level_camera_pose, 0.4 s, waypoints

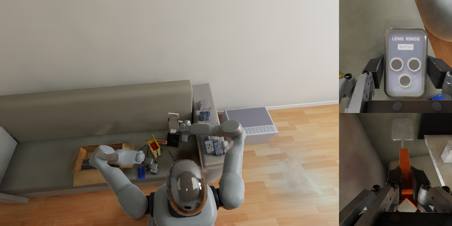R 107 1356 715, 6 91 42, -99 -1 16, 14. L -173 1518 422, 32 94 -10, -29 0 -96, 58. Camera 1534, -2 83 56, 100 3 0
R527839429506591542401499516014 L457880356532594490471500404058

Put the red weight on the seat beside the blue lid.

R526834422506591542401499516000 L457880356532594490471500404076
